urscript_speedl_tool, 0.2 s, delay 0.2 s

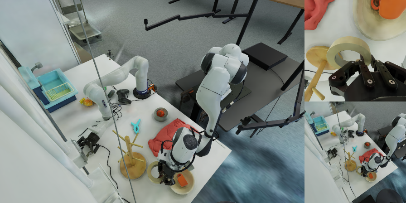R 48 962 268, -33 93 -19, 46 -1 -89, 23. Camera 1049, 0 76 65, 100 0 0

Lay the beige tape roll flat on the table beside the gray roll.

speedl(in_tool([0.041, -0.128, -0.019, 0.04, -0.01, 0.11]), a=5)
rq_move(255)
